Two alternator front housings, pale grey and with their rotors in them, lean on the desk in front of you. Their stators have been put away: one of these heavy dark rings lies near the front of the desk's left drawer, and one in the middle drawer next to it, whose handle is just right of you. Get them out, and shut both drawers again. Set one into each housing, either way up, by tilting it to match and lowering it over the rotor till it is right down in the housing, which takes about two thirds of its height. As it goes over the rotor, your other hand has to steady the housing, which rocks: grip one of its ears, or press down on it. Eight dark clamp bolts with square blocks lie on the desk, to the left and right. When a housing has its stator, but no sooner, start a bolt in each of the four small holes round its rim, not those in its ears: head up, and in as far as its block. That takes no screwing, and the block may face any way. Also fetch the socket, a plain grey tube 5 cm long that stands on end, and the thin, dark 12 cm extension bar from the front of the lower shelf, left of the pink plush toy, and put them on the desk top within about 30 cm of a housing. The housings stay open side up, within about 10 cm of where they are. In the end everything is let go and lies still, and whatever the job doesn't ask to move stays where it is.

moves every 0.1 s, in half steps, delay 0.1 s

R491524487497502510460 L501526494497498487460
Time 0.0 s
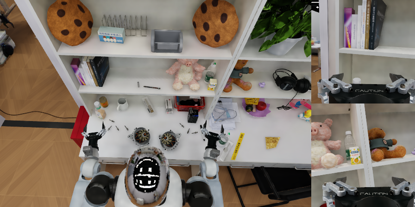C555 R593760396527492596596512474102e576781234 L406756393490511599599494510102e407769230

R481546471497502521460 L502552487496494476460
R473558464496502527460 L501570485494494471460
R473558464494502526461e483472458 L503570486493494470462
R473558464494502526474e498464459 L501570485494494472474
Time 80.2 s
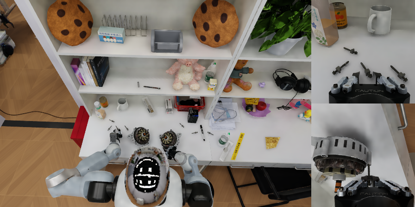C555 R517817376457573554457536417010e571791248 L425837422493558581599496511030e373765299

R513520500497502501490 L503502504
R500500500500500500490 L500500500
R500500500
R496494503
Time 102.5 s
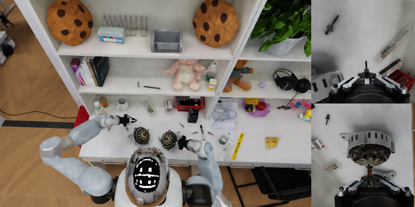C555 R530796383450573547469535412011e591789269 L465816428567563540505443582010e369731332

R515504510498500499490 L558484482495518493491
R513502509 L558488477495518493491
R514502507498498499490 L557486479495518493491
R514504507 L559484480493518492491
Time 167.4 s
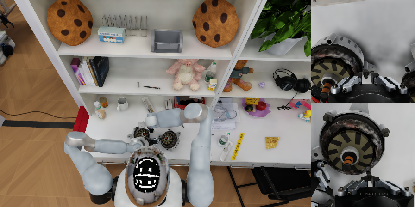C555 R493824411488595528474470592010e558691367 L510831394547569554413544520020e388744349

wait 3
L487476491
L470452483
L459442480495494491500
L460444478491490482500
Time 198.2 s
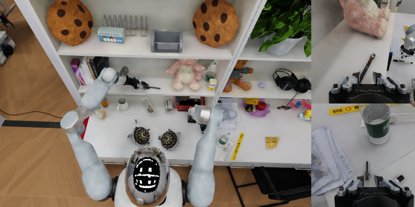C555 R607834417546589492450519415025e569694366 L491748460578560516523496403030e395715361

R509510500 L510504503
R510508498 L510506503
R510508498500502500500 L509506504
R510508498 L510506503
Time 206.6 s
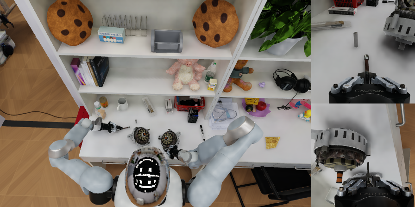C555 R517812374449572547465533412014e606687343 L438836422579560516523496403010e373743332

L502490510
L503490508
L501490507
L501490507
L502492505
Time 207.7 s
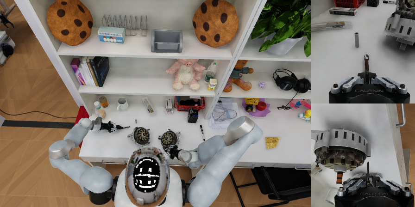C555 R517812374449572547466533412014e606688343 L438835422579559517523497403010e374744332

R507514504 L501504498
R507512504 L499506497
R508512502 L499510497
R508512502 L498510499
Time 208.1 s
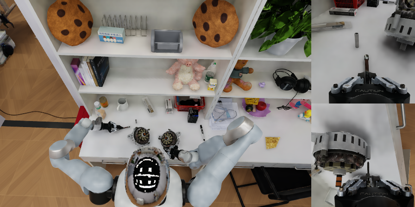C555 R518814374449572547466533412014e606689344 L438836423579559517523497403010e374745332

R505510503 L498508499
R505508503 L499508497
R505508503 L499508497
R507512504 L499508497
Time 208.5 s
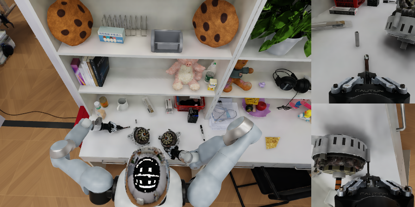C555 R519815374449572547466533412014e606690344 L438837423579559517523497403010e374745332

R509514504 L499508497
R507512504 L500508496
R507512504 L500508496
R508512502 L499508497
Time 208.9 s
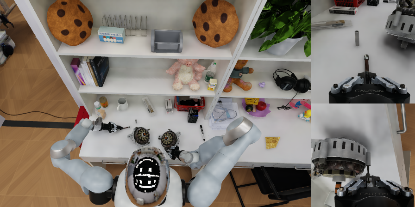C555 R520817374449572547466533412014e606691344 L438837423579559517523497403010e375746332

R508510502 L499506497
R508512502 L499506497
R510514503499502502490 L499508497
R507512504 L499508497
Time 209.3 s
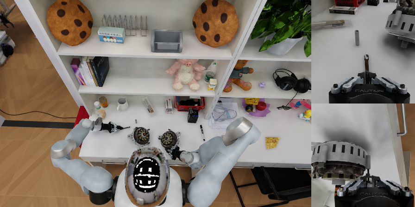C555 R521819375449572547466533412014e607693345 L438838423579559517523497403010e375746333

R505506503 L500510496
L498512495
L498512495
R500500500 L500500500500500500491
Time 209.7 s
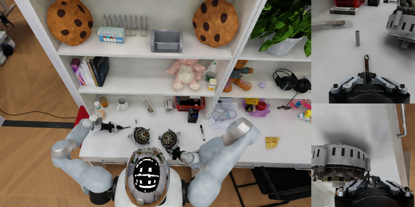C555 R522820375449571547465533412014e607694345 L438838423579558517523497403010e375746333

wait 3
R500500500500500500514 L500502500500500500521
R500500500500500500508 L500502500500500500521
R500500500500500500506 L498502499500500500517
L499502497500500500505
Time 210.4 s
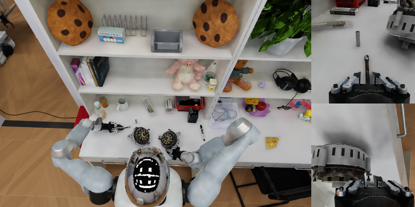C555 R522820375449572547465533412022e607693345 L439837424580558518523497403027e375746333

hold
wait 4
R499472493 L498486499
R499444484 L500468500
R513436495498500499500 L499452502
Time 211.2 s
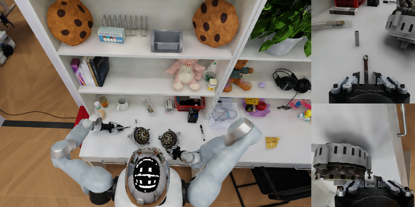C555 R522817374449572548465533412022e608690342 L438837423579558517523497403030e374745332

R532442511 L503444504
R543446526500502496500 L501438498
R545452526 L500434496
R542452527500500496500e519450429 L496430489
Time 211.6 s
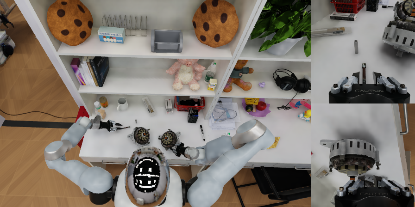C555 R528806376450573546465532412022e610677331 L438827421579559517523496403030e370740328

R546454529e520458427 L499430484
R546450534500502496500 L498428481
R547452532 L500428482
R545452531500502496500e506468438 L499428484
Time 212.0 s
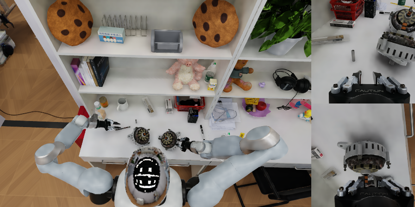C555 R537796381452575545466531411022e612667318 L436815417579559517524497403030e365733321

R548454530e510476438 L498428481e482480460
R546452534500502496500 L498428481e483482458
R548454535 L498430481
R547452532500502496500e504484451 L499430479
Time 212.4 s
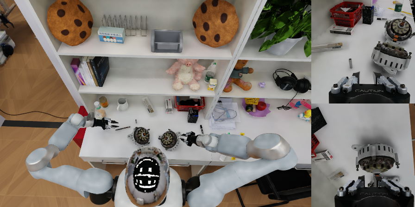C555 R545787386454577544466530411022e613661307 L435802413579559517524497403030e361728313

R548454530500502496500e509494449 L497428479
R546452534500502496500 L496428480
R549454533 L496430480
R549452533500502496500e504498464 L498430481
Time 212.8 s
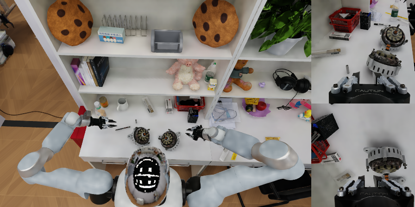C555 R554779391456579543467530411022e613658299 L434790407579559517524497403030e359723306

R548454530500502496500e511506463 L496428480
R524468523 L501454489
R509486513 L502480501
L504494502
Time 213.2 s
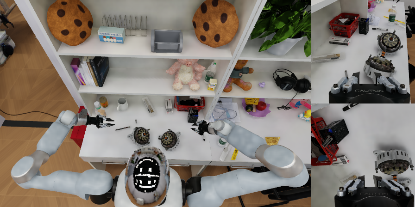C555 R561772396459580543466530411022e613657294 L433780404579558517523497403030e357719301

L503494504
L503494504
L501494503
L501494503
L502496501
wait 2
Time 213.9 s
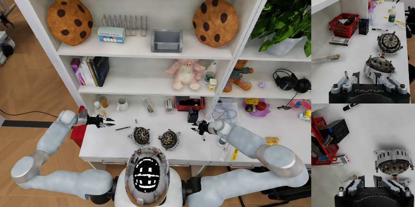C555 R561772396459580543467530411022e614657294 L433780404579558517523497403030e357719301

hold
hold
hold
hold
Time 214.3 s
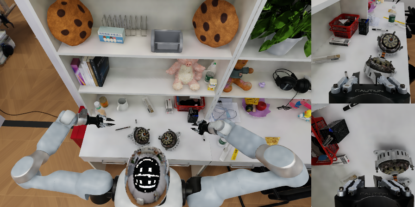C555 R561772396459580543467530411022e614657294 L433779404579558518523497403030e357719301

hold
hold
hold
hold
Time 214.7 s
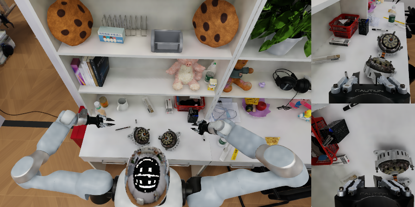C555 R561772396459580543467530411022e614657294 L433779404579558518523497403030e357719301

hold
hold
hold
hold
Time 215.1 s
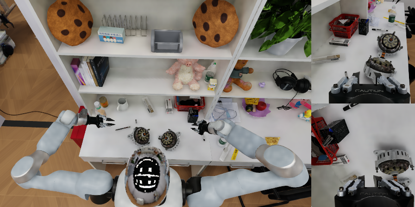C555 R561772396459580543467530411022e614657294 L433779404579558517523497403030e357719301

done
